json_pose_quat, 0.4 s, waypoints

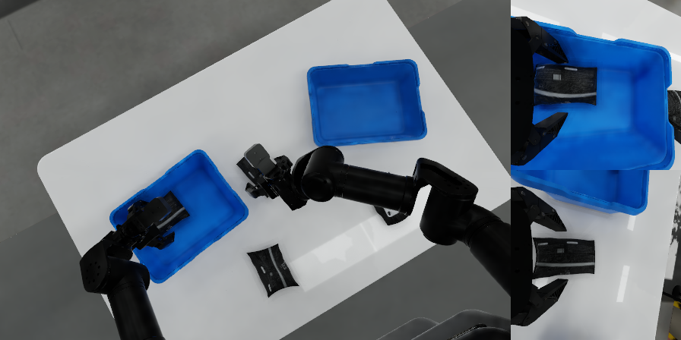R 503 13 10, 40 10 -91, 23 -97 0, 100. L 522 325 11, 11 -31 -94, -98 -19 -5, 100. Camera 365 109 1167, 13 -7 -99, -48 -87 0
{"right": {"position": [0.503, 0.013, 0.010], "rotation": [0.025, -0.971, -0.114, -0.207], "gripper": 0.100}, "left": {"position": [0.522, 0.325, 0.011], "rotation": [0.089, 0.759, -0.629, 0.143], "gripper": 0.100}}

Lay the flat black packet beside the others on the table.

{"right": {"position": [0.504, 0.011, 0.010], "rotation": [0.023, -0.971, -0.114, -0.208], "gripper": 0.096}, "left": {"position": [0.522, 0.326, 0.011], "rotation": [0.088, 0.759, -0.629, 0.144], "gripper": 0.096}}
